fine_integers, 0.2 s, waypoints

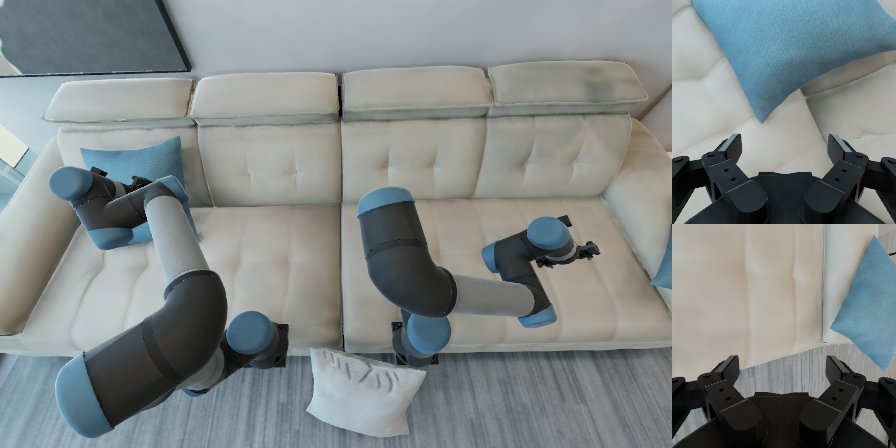R 180 -679 693, 7 -67 -74, -3 -74 67, 85. L 364 605 767, 44 9 -89, 82 -45 36, 85. Camera -186 -12 1516, 53 2 -85, -1 -100 -3
18018,-67930,69323,24033,-20,1028,8496,36425,60472,76742,24586,15483,6474,8494

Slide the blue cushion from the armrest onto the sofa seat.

14647,-79186,67045,22181,1871,1095,8496,36159,68781,76272,19827,19156,7275,8494
